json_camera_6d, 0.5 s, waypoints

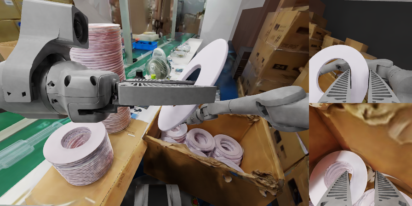R 241 153 971, -14 33 93, 98 -8 18, 75. L 57 -19 181, 100 2 6, 6 27 -96, 52. Base. Camera 543, 2 -81 -59
{"right": {"position": [0.241, 0.153, 0.971], "rotation": [-0.138, -0.941, 0.308, 0.980, -0.084, 0.181], "gripper": 0.075}, "left": {"position": [0.057, -0.019, 0.181], "rotation": [0.032, -0.964, -0.265, 0.056, 0.266, -0.962], "gripper": 0.052}, "base": [0.000, 0.000, 0.000]}

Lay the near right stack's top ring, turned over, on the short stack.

{"right": {"position": [0.241, 0.153, 0.971], "rotation": [-0.139, -0.941, 0.307, 0.980, -0.086, 0.180], "gripper": 0.076}, "left": {"position": [-0.033, 0.098, 0.286], "rotation": [0.498, -0.813, -0.302, 0.198, 0.446, -0.873], "gripper": 0.040}, "base": [0.000, 0.000, 0.000]}
